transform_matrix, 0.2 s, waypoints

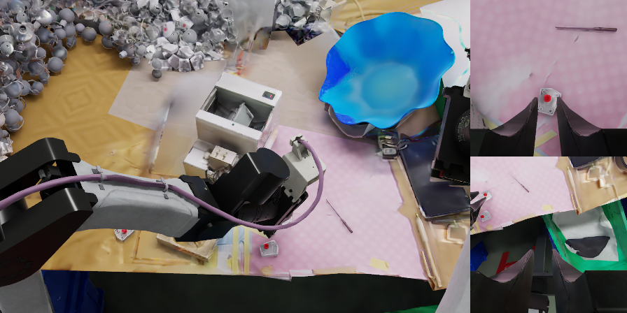R 280 -271 316, 48 1 -88, -1 -100 -1, 19. L 316 -90 47, 58 -51 -63, -66 -75 0, 20. Camera -63 -99 802, 52 14 -84, 26 -97 0
right matrix: 0.875 -0.008 0.484 0.280 -0.012 -1.000 0.005 -0.271 0.484 -0.010 -0.875 0.316; gripper: 0.019
left matrix: 0.470 -0.664 0.582 0.316 -0.421 -0.748 -0.513 -0.090 0.776 -0.004 -0.631 0.047; gripper: 0.020

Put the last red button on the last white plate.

right matrix: 0.875 -0.008 0.484 0.281 -0.012 -1.000 0.006 -0.271 0.484 -0.011 -0.875 0.316; gripper: 0.020
left matrix: 0.461 -0.663 0.589 0.303 -0.408 -0.748 -0.523 -0.083 0.788 0.000 -0.616 0.090
